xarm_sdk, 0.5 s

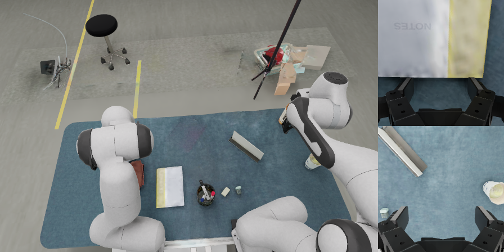R 351 -448 335, 0 0 -100, 2 -100 0, 81. L 518 346 18, 2 -4 -100, 88 48 0, 67. Camera -108 28 1192, 52 -2 -85, -7 -100 -2
right.set_servo_cartesian([350.8, -448.5, 334.8, 179.8, 0.0, 1.2])
right.set_gripper_position(809)
left.set_servo_cartesian([517.8, 345.7, 17.9, 180.0, 2.3, 118.6])
left.set_gripper_position(666)

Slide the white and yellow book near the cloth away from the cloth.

right.set_servo_cartesian([351.0, -448.7, 334.8, 179.9, 0.0, 1.1])
right.set_gripper_position(811)
left.set_servo_cartesian([511.9, 366.0, 17.3, 180.3, 2.0, 122.0])
left.set_gripper_position(668)
